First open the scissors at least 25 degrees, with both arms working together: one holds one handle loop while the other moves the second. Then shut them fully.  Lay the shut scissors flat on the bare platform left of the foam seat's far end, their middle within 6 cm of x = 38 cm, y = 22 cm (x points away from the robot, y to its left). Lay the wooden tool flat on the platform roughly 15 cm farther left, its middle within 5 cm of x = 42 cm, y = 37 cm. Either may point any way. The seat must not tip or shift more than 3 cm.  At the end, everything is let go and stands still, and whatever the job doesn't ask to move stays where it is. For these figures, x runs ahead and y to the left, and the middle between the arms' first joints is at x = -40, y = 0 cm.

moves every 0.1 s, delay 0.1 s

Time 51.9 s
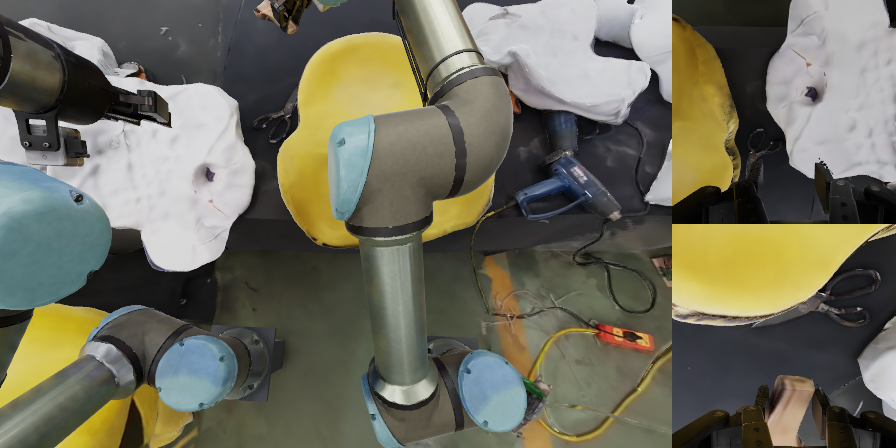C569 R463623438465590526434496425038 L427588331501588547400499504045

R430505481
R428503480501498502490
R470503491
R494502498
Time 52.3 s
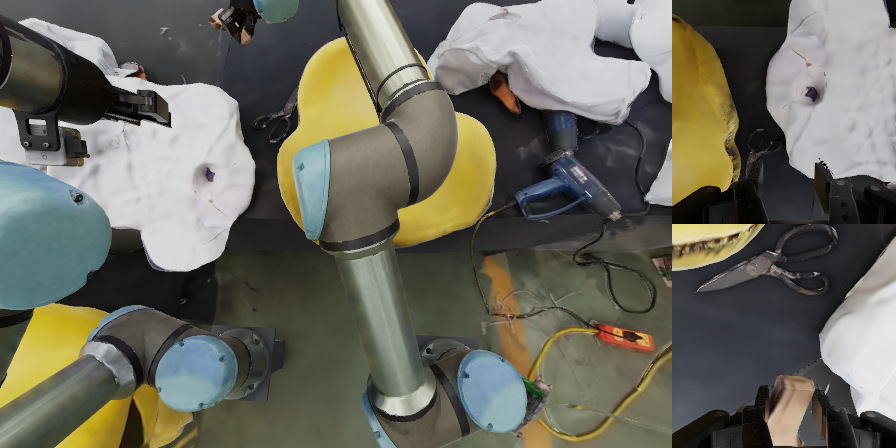C569 R439624431463589526436496423038 L427588331501588547400499504045

hold
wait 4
R498516503
R493552511
R488596517
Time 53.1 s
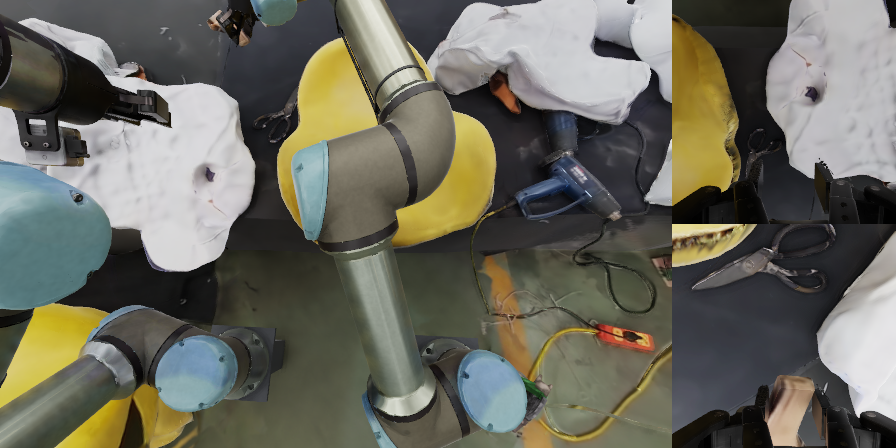C569 R438627432463589526436496423038 L427588331501588547400499504045

R486624515
R489621508
R493587502
R498542500
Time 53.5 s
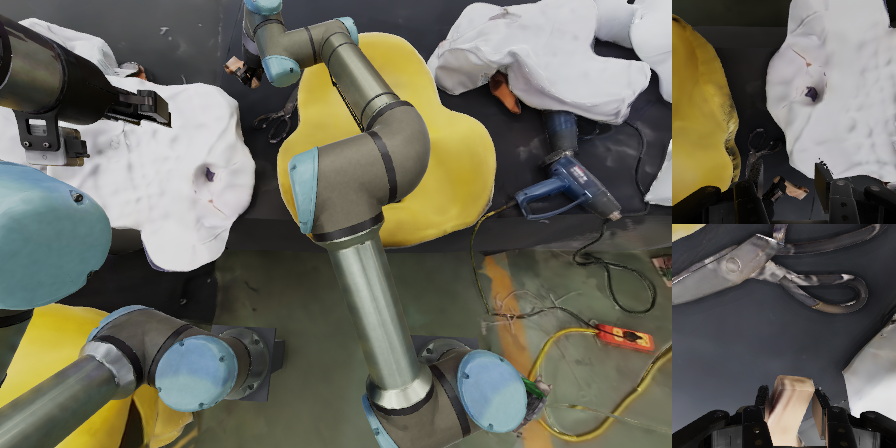C569 R433667436463589526436496423038 L427588331501588547400499504045

R500511500
hold
hold
hold
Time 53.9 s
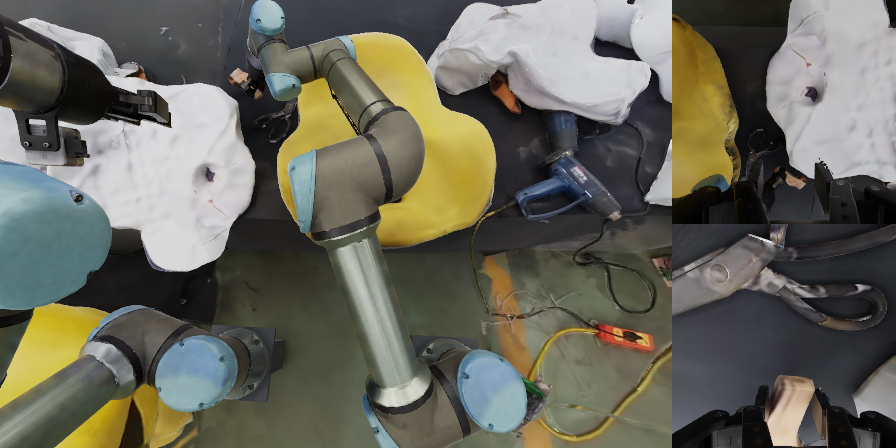C569 R433674436463589526436496423038 L427588331501588547400499504045

R500504501
R500509501
R499512501
R500513501
R500514501
R500514501
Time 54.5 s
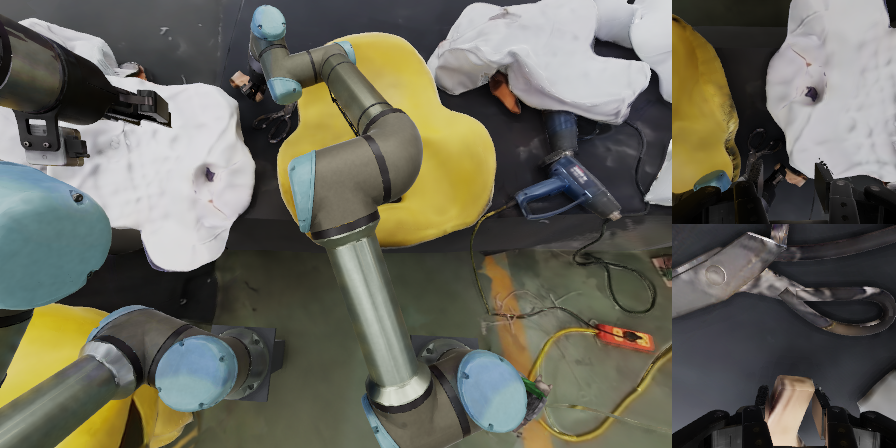C569 R433678437463589526436496423038 L427588331501588547400499504045

R500513501
R500512500
R500510500
R500508500
